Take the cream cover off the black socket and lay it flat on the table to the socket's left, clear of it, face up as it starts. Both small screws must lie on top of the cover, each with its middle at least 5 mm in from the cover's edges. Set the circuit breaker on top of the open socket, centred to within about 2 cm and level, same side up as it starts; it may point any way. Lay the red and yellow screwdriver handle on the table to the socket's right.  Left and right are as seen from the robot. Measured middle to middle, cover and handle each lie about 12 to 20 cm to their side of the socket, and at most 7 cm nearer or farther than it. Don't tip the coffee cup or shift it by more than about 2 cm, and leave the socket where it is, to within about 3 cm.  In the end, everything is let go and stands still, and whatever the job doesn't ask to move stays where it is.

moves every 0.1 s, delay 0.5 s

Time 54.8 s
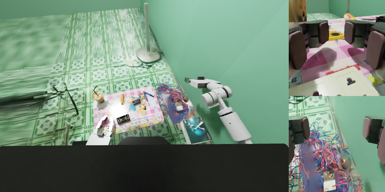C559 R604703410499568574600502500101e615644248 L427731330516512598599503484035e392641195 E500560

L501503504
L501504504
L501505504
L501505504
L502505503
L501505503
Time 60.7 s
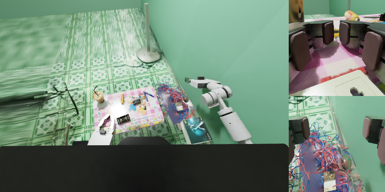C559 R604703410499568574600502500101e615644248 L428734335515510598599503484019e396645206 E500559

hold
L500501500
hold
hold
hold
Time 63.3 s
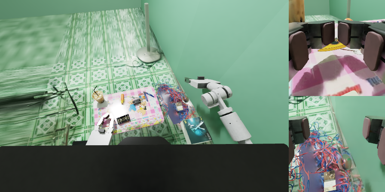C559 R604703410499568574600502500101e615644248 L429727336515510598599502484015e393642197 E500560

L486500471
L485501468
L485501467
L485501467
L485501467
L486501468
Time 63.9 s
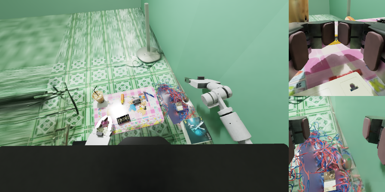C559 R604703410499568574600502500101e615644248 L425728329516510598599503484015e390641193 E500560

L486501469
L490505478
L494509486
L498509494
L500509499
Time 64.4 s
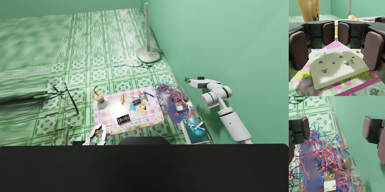C559 R604703410499568574600502500101e615644248 L417727311515510598599503484015e386637187 E500560

L501505501500500500516
L501502500500500500516
hold
L500499500
L500497500
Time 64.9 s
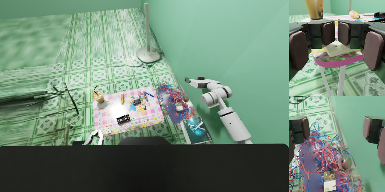C559 R604703410499568574600502500101e615644248 L413731302516511598599504484015e385637187 E500560

L500496500
L500498500
hold
hold
hold
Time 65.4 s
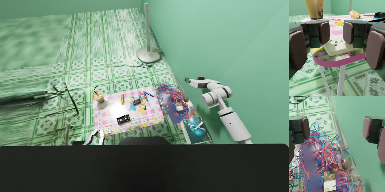C559 R604703410499568574600502500101e615644248 L413730303515510598599504484031e386638188 E500560

L501490502
L502481504500501500500
L508484516498505501510
L515491530496508501510
L520493544496511501515
L524496553496513502513
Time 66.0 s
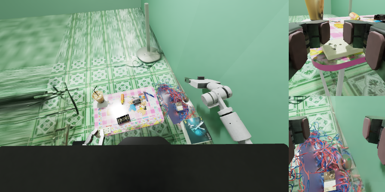C559 R604703410499568574600502500101e615644248 L413729303515510598599503484031e385637187 E500560

L525494557494512503517
L525494557493511503512
L524491557491508504514
L525490558488505506511e515511510
L525488558486502507514e543520511
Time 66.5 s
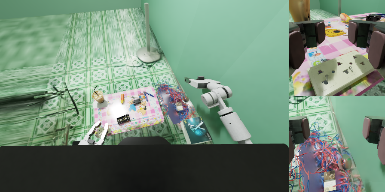C559 R604703410499568574600502500101e615644248 L421724318529517594595503470052e374631181 E500560

L525486559485500508510
L522486559484498508514
L524485558483497507512e577526566
L519488544482493506500e575516567
L515489530483489504500
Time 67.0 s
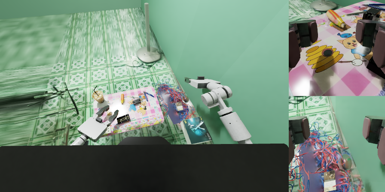C559 R604703410499568574600502500101e615644248 L435724347541539582589503454082e372635192 E500560

L511495518485489504500
L509499510485489502500e525496552
L508498509485489502500e510495557
L504499509485490504500
L503500510485489504500
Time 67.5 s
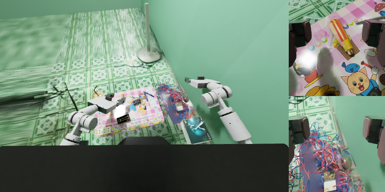C559 R604703410499568574600502500101e615644248 L444721372527571565592500461101e405646219 E500560

L506499510486490503500e509479562
L506499509486490503500e500476565
L501500510485490505500
L501499510488491503500
L503498508491494502500e496472544
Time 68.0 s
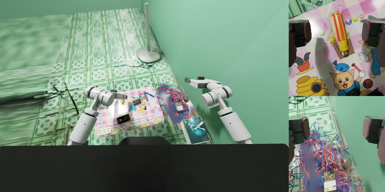C559 R604703410499568574600502500101e615644248 L447722375511589544598497482101e421641248 E500560

L501499504495497501500e491486526
L496499503
hold
hold
hold
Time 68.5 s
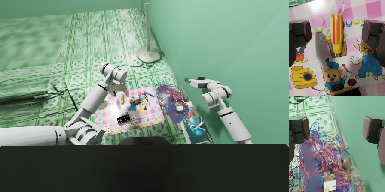C559 R604703410499568574600502500101e615644248 L450723379500598520600499501101e426627278 E500560

L497512497500501500460
L493524494500501500460
L494526494
L498524497e478505504
L499515499500500501483e475503508
L494507501500501502485
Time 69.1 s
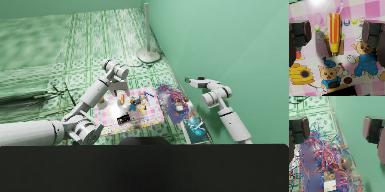C559 R604703410499568574600502500101e615644248 L450723380499599517600500503084e423624283 E500560

L498503501
L500503500
L500503500500500500488e484500505
L500502500500500500488e481500507
L496501502501500500496
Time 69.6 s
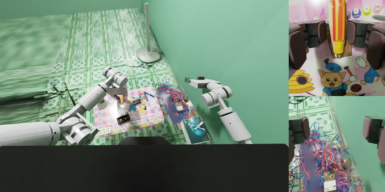C559 R604703410499568574600502500101e615644248 L448735377499599516600501502046e416627283 E500560

L499501501501500500489
hold
Le494498504
Le494498504
hold
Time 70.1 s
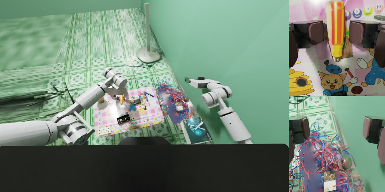C559 R604703410499568574600502500101e615644248 L447736377499599516600501502029e412626285 E500560

hold
hold
L500490499
L500480500
L501478501
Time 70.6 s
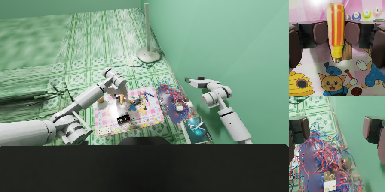C559 R604703410499568574600502500101e615644248 L447735378499598517600501502023e410626286 E500560

L501479501e489495509
L501489501e489495508
L499497502
hold
hold
hold
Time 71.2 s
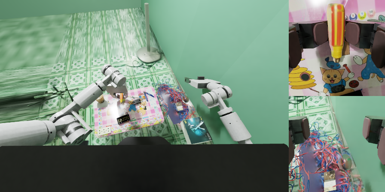C559 R604703410499568574600502500101e615644248 L448728377499599517600500502023e409626286 E500560

L508497493
L516493486
L529494476500506500500
L541495469500510500500e504505494
L545498465499512500500e503504496
L544500465500515500500
L545501465500515500500
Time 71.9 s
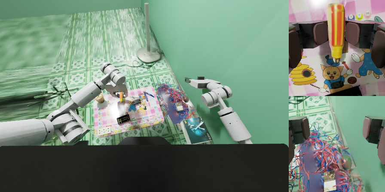C559 R604703410499568574600502500101e615644248 L449725376499598518600501503023e407625287 E500560

L546501463500515500500
L546500464500515499500
L546501464500515500500
L537507471500512500500
L529513477500509500500
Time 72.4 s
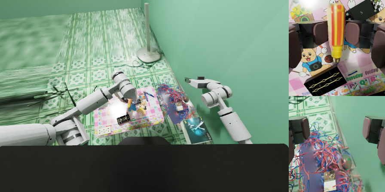C559 R604703410499568574600502500101e615644248 L471723360502598517598501482023e411628283 E500560

L515520487500504500500e512505487
L503526495e508507486
L501520497
L499512498
L500505499499501500533
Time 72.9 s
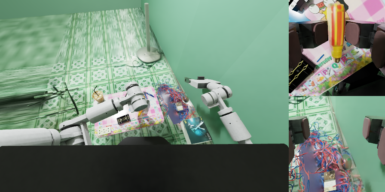C559 R604703410499568574600502500101e615644248 L494725343507598516590501457023e420630279 E500560

L500501499499501500533
L501499501500500500508e505502495
L501499500e505502494
hold
hold
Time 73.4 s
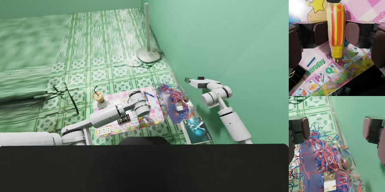C559 R604703410499568574600502500101e615644248 L496734340507599515589501455035e422632274 E500560

hold
hold
L500488501
L499477502501501500500
L496476512503509497509
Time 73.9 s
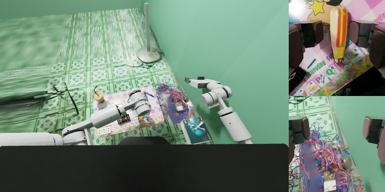C559 R604703410499568574600502500101e615644248 L496734341507598516589501455055e423632274 E500560

L491478523504516495509
L484483535506522494517
L479488543507527493514
L476489545507528493518
L476488546508528493514e457488519
L480494538506521494511e471489514
L486499527504515495507
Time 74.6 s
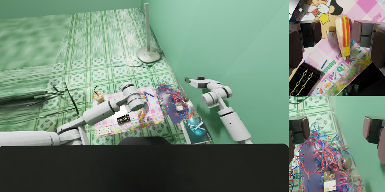C559 R604703410499568574600502500101e615644248 L494723346515597517579498439069e415632277 E500560

L491508515502508498500
L495516506501501500500
L499510501
L500503499
hold
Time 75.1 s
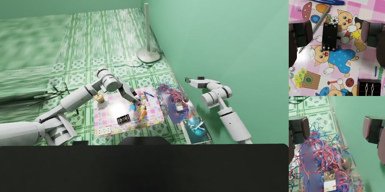C559 R604703410499568574600502500101e615644248 L485718367537591516540500408099e393627286 E500560

hold
hold
L501510499500502500473
L502519498500503500473
L500522498
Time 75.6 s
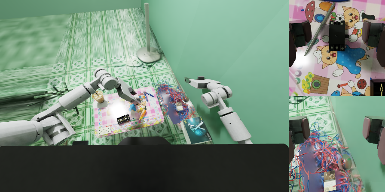C559 R604703410499568574600502500101e615644248 L483722369539591516536501407101e391626287 E500560

L500522499
L500516498
L500509499
L500504500500500500465
L500501500500500500465
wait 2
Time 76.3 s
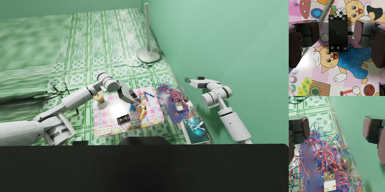C559 R604703410499568574600502500101e615644248 L483731370539591515534502406074e392627287 E500560

hold
hold
L500500499500500500505
hold
hold
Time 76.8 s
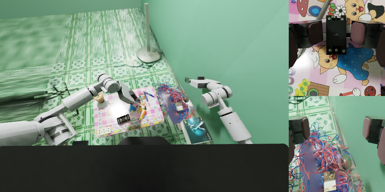C559 R604703410499568574600502500101e615644248 L483733370539591515534501406039e392627286 E500560

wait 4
L500491500
L500481500
L501478501
L500478501
L500488501
L500497501
hold
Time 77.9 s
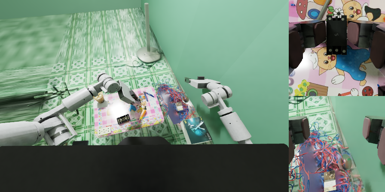C559 R604703410499568574600502500101e615644248 L484730369540591515533501406039e392627286 E500560

hold
hold
hold
L494500492500502500500
L489500482500504500500
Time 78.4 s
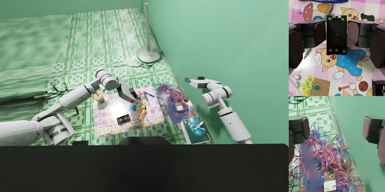C559 R604703410499568574600502500101e615644248 L484723369540590516533502406039e390626287 E500560

L481501471499505500500
L476501463499506500500
L473500461500507500500
L473500460500507500500
L473501460500506501500
L473501461500507501500
L475501462500507500500
L475502464500506500500
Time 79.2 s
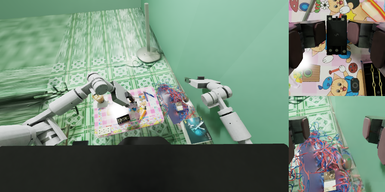C559 R604703410499568574600502500101e615644248 L476722356541590512525501403039e379629280 E500560

L483507475500504500500
L491512488
L496513495
L499510498
L500505499500500500528
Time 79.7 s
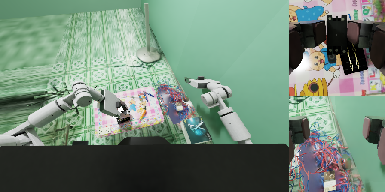C559 R604703410499568574600502500101e615644248 L463722335542591507512502401039e363631269 E500560

L500501500500500500528
L500499500500500500507
hold
hold
hold
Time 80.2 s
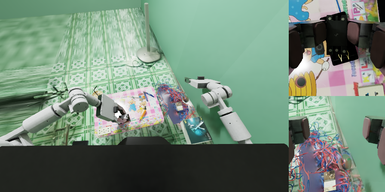C559 R604703410499568574600502500101e615644248 L459727329542591505509501400048e358631263 E500560

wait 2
L499488500500500494500
L499477500501501488500
L481477495501501488508
L466478490501501489508
L451480487501501490514
L441482483500502490512
L440484483500502491519
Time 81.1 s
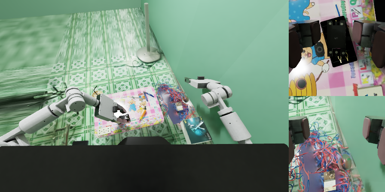C559 R604703410499568574600502500101e615644248 L459723329548588505509501400065e353629261 E500560

L443484484500501491515
L459489488500501494500e479475484
L472494493500500497500e488484492
L486497496
L496501499
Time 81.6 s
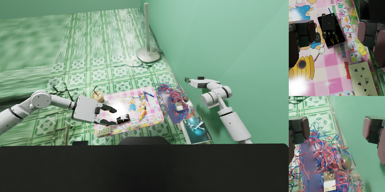C559 R604703410499568574600502500101e615644248 L439710321567574504504502400091e331616246 E500560

hold
hold
hold
hold
hold
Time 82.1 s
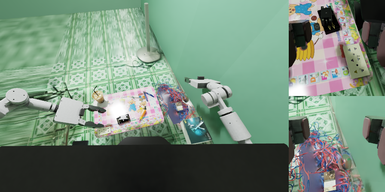C559 R604703410499568574600502500101e615644248 L424705318573568505503503400101e322606239 E500560

hold
hold
hold
hold
hold
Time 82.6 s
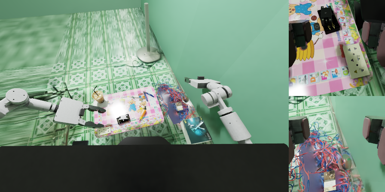C559 R604703410499568574600502500101e615644248 L424705318573568505503503400101e322606239 E500560

hold
hold
hold
hold
hold
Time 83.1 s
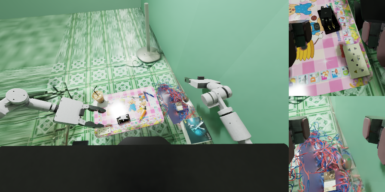C559 R604703410499568574600502500101e615644248 L424705318573568505503503400101e322606239 E500560

done
